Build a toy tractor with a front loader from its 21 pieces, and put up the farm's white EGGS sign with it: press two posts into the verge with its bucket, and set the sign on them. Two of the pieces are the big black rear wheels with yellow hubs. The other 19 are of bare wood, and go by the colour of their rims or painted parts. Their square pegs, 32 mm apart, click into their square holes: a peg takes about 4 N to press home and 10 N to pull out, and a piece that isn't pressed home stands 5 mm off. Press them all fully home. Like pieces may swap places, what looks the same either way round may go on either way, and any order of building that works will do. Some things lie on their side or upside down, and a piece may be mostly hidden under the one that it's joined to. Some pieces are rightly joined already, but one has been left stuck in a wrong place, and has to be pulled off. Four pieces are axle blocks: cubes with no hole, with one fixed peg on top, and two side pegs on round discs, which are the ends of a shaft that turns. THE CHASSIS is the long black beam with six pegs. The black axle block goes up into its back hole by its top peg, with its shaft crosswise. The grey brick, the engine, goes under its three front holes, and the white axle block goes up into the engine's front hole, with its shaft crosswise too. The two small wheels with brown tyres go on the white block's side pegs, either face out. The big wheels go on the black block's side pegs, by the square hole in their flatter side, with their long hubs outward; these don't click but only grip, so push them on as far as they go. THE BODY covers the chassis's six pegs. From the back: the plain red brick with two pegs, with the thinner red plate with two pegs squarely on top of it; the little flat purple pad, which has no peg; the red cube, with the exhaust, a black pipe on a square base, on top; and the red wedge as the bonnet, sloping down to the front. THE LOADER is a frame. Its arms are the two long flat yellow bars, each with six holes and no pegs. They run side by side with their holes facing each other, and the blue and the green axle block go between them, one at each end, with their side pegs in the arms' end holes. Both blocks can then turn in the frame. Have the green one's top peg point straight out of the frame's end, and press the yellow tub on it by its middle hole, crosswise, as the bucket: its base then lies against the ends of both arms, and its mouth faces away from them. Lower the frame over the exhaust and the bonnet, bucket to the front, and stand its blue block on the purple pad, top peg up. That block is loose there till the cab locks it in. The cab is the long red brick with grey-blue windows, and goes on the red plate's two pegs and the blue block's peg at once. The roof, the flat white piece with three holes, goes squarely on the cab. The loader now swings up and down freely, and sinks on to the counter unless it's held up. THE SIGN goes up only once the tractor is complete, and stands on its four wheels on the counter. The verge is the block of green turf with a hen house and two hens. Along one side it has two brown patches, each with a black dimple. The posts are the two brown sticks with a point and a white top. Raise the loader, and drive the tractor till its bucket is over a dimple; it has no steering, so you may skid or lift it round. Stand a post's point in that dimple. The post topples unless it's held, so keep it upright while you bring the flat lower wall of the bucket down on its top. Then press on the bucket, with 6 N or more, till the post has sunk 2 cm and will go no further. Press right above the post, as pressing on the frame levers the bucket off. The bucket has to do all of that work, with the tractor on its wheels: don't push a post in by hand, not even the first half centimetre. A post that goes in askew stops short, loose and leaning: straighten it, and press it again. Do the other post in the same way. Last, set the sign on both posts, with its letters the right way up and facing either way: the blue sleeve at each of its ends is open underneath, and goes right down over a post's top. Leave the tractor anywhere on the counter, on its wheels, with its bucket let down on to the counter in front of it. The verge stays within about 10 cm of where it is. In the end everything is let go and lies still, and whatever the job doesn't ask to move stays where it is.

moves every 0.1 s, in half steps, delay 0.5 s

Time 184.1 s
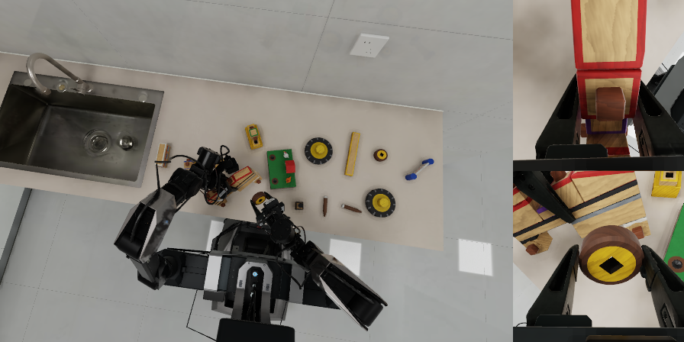C580 R503703265448540575585515551051 L480711276564577492538460417031

L498494504504502491490
L498496504
L499496502
L499496502
L501496503
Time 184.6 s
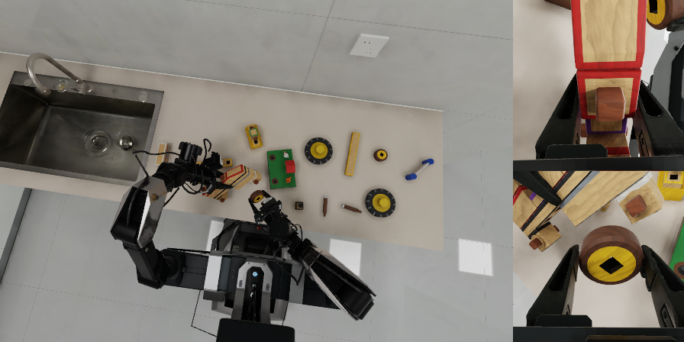C580 R502704266447539575585515551051 L478708277584552485512455411031

L501496503
L499496502
L500496500
hold
hold
hold
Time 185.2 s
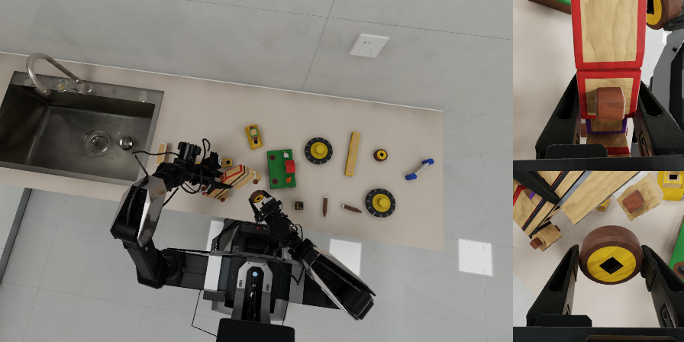C580 R502705266447539575585515551051 L478708278585551485511455411031

hold
R500494504501506498490
R501490507500512496490
R499476513500526491490
R491460520500538489490
R484450521505540489490
R481454522509538489490
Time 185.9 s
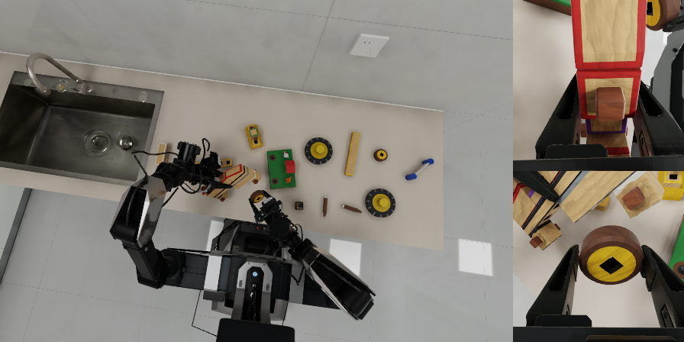C580 R503705266449540576585514550051 L478708278585551486511456411031

R484472517508526492490
R485488513504516495490
R492500508502508496490
R492498503
R494496499
